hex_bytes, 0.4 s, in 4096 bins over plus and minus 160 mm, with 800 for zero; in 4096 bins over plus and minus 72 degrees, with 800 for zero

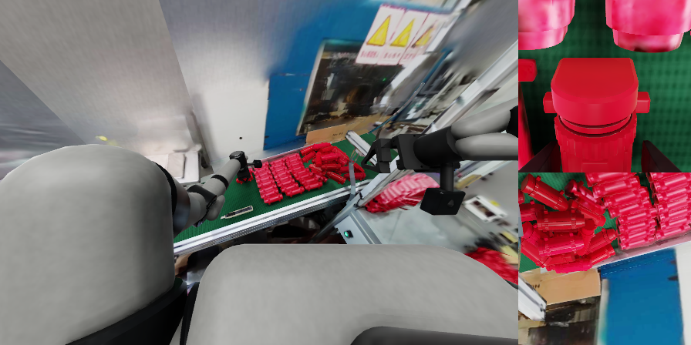R 297 231 256, -4 83 55, -100 -2 -3, 89. L -81 615 554, 11 99 12, 29 8 -95, 38. Base. Camera 661, 0 71 70, 100 0 0

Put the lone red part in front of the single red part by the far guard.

8008008008008008000368067E07F380E802804942800800800
